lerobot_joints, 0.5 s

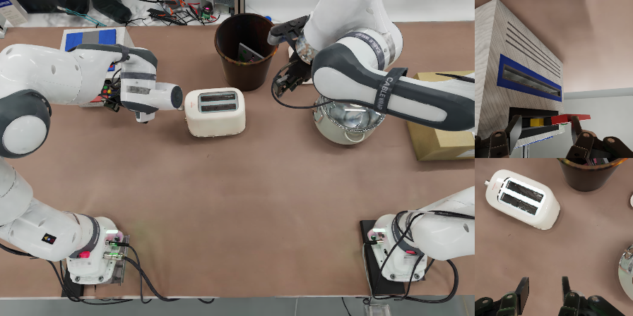R joints 27 -14 17 -121 10 120 11, 363 -120 381, 6 20 -98, 52 -85 -14, 41. L joints -25 17 -6 -132 71 106 31, 502 500 164, 33 84 -44, -93 36 0, 58. Camera -94 17 1061, 35 0 -94, -1 -100 -1
{"right_j1.pos": 27.0, "right_j2.pos": -13.6, "right_j3.pos": 17.1, "right_j4.pos": -121.0, "right_j5.pos": 10.2, "right_j6.pos": 119.9, "right_j7.pos": 10.9, "right_grip.pos": 48, "left_j1.pos": -25.1, "left_j2.pos": 16.8, "left_j3.pos": -5.6, "left_j4.pos": -132.2, "left_j5.pos": 71.0, "left_j6.pos": 105.7, "left_j7.pos": 31.4, "left_grip.pos": 69}

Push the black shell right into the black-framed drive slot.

{"right_j1.pos": 27.0, "right_j2.pos": -13.6, "right_j3.pos": 17.1, "right_j4.pos": -121.0, "right_j5.pos": 10.2, "right_j6.pos": 119.9, "right_j7.pos": 10.9, "right_grip.pos": 47, "left_j1.pos": -24.9, "left_j2.pos": 14.5, "left_j3.pos": -5.8, "left_j4.pos": -134.4, "left_j5.pos": 73.5, "left_j6.pos": 108.4, "left_j7.pos": 32.0, "left_grip.pos": 68}
